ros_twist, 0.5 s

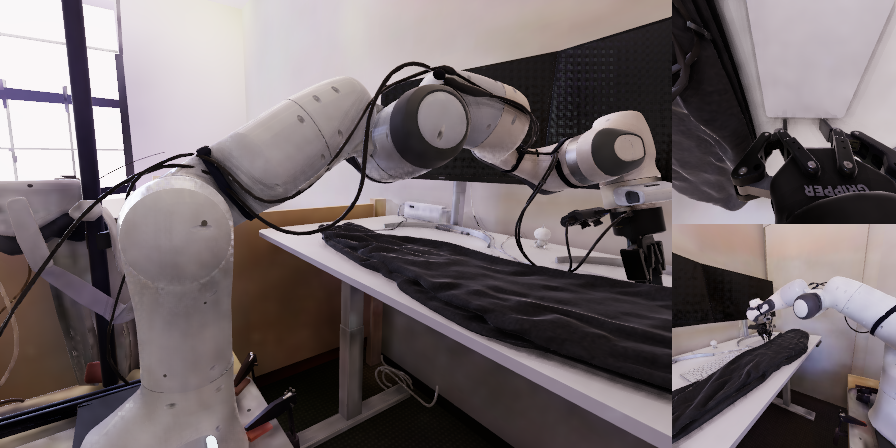R 759 -278 10, -1 -27 -96, 100 -1 -1, 58. Camera -59 -431 249, 55 82 -18, 83 -55 1

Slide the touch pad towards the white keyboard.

twist: {linear: {x: -0.003, y: 0.055, z: 0.000}, angular: {x: 0.00, y: -0.01, z: -0.04}}
gripper: {position: 0.059}
